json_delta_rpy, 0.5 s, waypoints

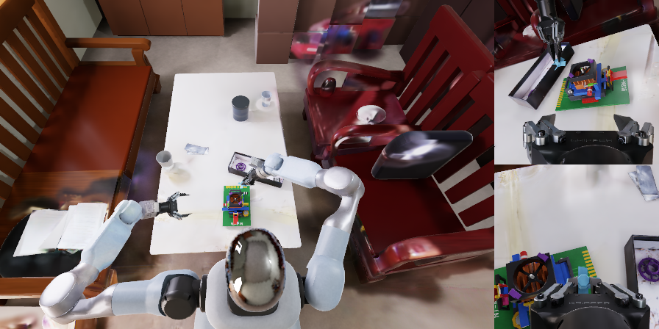R 573 14 148, 15 48 -86, 96 -29 1, 18. L 423 272 211, 36 -72 -60, -91 -12 -40, 87. Camera -90 32 1383, 53 -3 -85, -3 -100 2

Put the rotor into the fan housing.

{"right": {"position": {"x": -60.1, "y": 30.0, "z": 23.3}, "rotation": {"roll": 0.2, "pitch": -0.2, "yaw": 12.7}, "grip": 0.00}, "left": {"rotation": {"roll": 0.1, "pitch": 0.0, "yaw": 0.0}}}
